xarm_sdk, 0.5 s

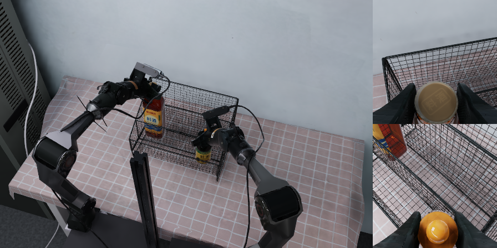R 319 -36 216, 49 44 -75, 65 -76 -2, 30. L 405 176 315, 79 -22 -57, -27 -96 -1, 35. Camera -447 -192 1223, 61 18 -77, 28 -96 0
right.set_servo_cartesian([319.4, -36.2, 216.0, -178.4, -41.6, 39.5])
right.set_gripper_position(256)
left.set_servo_cartesian([405.1, 175.8, 315.2, -179.3, -55.1, -16.5])
left.set_gripper_position(296)

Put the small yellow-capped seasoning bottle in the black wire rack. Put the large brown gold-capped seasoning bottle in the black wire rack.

right.set_servo_cartesian([322.2, -38.2, 189.8, -178.7, -40.6, 39.4])
right.set_gripper_position(0)
left.set_servo_cartesian([403.6, 173.5, 296.0, -179.8, -56.7, -16.7])
left.set_gripper_position(2)
